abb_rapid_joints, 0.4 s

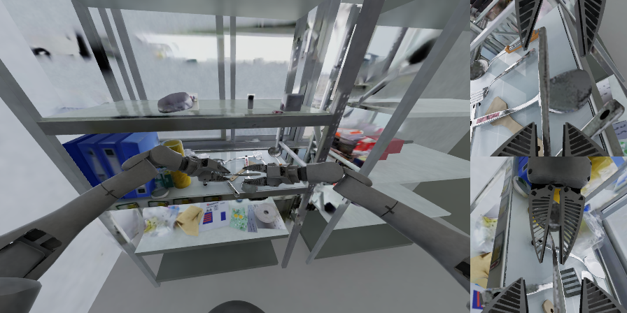R joints -39 -61 -18 -118 8 4 41, 558 -36 142, 45 81 -39, 69 -4 72, 57. L joints 26 56 24 -118 -2 15 -54, 593 56 112, 44 -67 -59, -79 2 -62, 26. Base. Camera 51 22 541, 87 -1 -50, 0 -100 1
T_ROB_R: MoveAbsJ [-39.1,-60.6,-17.9,-118.0,8.1,3.6,41.5], vmax, fine, tool0;
T_ROB_R: g_MoveTo 56.9;
T_ROB_L: MoveAbsJ [26.5,55.6,24.3,-118.0,-1.6,15.3,-54.3], vmax, fine, tool0;
T_ROB_L: g_MoveTo 26.2;
Set_base [0.0,0.0,0.0];

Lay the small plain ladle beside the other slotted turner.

T_ROB_R: MoveAbsJ [-38.4,-59.7,-19.5,-117.0,7.0,3.7,41.4], vmax, fine, tool0;
T_ROB_R: g_MoveTo 58.3;
T_ROB_L: MoveAbsJ [25.9,56.1,24.7,-118.2,-1.2,15.0,-54.5], vmax, fine, tool0;
T_ROB_L: g_MoveTo 0.0;
